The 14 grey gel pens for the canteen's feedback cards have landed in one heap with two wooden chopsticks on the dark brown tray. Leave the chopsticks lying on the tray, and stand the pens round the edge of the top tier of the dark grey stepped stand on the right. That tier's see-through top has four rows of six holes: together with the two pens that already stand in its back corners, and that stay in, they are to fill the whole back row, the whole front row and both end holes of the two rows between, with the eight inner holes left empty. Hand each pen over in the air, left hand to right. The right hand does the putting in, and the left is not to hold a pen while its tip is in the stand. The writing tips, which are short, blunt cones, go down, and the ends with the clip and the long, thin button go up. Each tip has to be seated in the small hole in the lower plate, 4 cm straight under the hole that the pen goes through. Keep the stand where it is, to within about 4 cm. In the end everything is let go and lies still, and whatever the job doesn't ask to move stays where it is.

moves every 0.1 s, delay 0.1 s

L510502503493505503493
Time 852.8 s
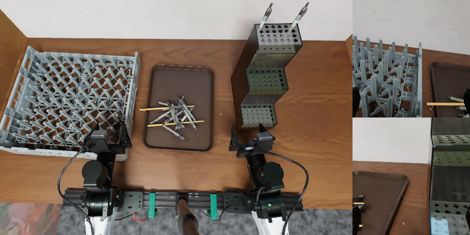C570 R552680308485510598599504514095 L437677310502510600599488500094

L520503505487510507493
L527500507483513510489
L529489508485515512492
L528487509486515512489
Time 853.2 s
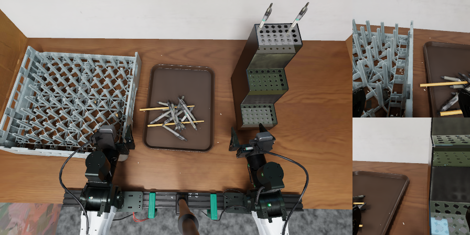C570 R552680308485510598599504514095 L443683311511528595599492491083

L528488509486515513492
L529488509486516512489
L529487510486516512492
L529487512487516512489
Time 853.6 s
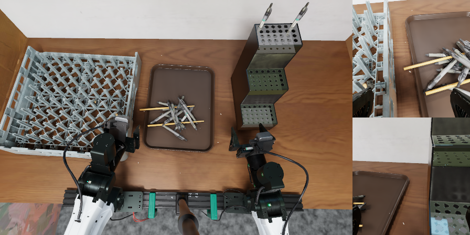C570 R552680308485510598599504514095 L453684312521552583597500476068

L530488512487517511492
L530488512487517511489
L532488512487517510493
L534488513487518509489
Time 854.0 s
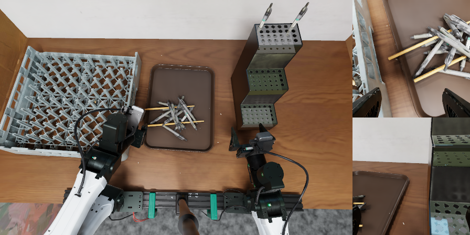C570 R552680308485510598599504514095 L461685314524572565591505460054

L534488513486518508492
L534490513486518508489
L536488514487519507493
L536490514486519506489
